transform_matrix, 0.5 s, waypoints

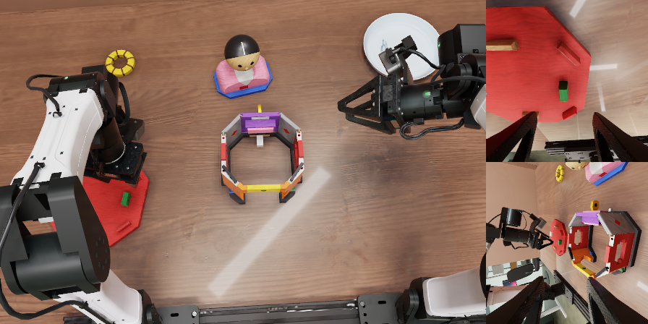R 326 -130 228, 17 85 -50, 0 -51 -86, 40. L 273 288 89, -24 5 -97, -22 -98 0, 53. Camera 30 52 850, 33 0 -94, -6 -100 -2
right matrix: 0.985 0.000 0.171 0.326 -0.147 -0.512 0.846 -0.130 0.088 -0.859 -0.504 0.228; gripper: 0.040
left matrix: 0.947 -0.219 -0.236 0.273 -0.213 -0.976 0.051 0.288 -0.241 0.001 -0.970 0.089; gripper: 0.053

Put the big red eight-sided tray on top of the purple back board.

right matrix: 0.964 -0.212 0.159 0.326 -0.240 -0.451 0.859 -0.137 -0.110 -0.867 -0.486 0.231; gripper: 0.039
left matrix: 0.945 -0.202 -0.256 0.266 -0.197 -0.979 0.044 0.290 -0.260 0.009 -0.966 0.080; gripper: 0.054
